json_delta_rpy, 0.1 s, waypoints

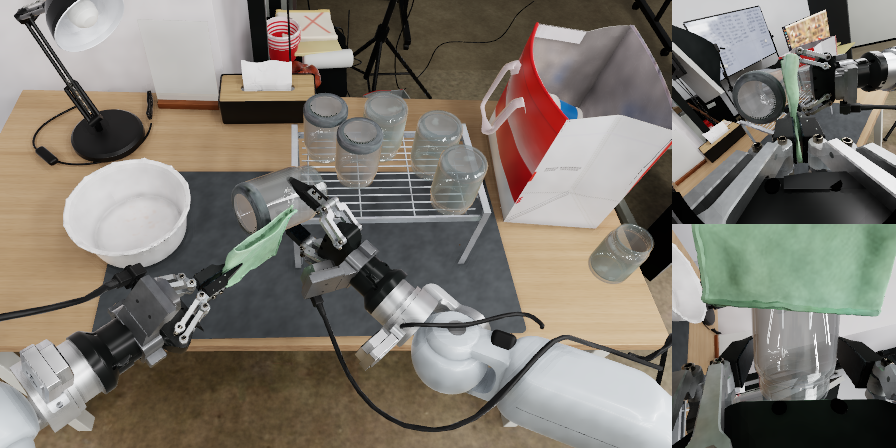R 582 39 319, 69 70 19, -1 -25 97, 74. L 473 99 324, 69 -71 -16, -72 -64 -28, 6. Camera 153 14 857, 58 -6 -81, -5 -100 4

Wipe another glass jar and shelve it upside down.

{"right": {"position": {"x": -2.0, "y": 0.1, "z": -24.0}, "rotation": {"roll": 4.1, "pitch": -15.4, "yaw": -2.2}, "grip": 0.33}, "left": {"position": {"x": 3.0, "y": 2.7, "z": 3.1}, "rotation": {"roll": -26.0, "pitch": 26.2, "yaw": 0.5}, "grip": 0.00}}
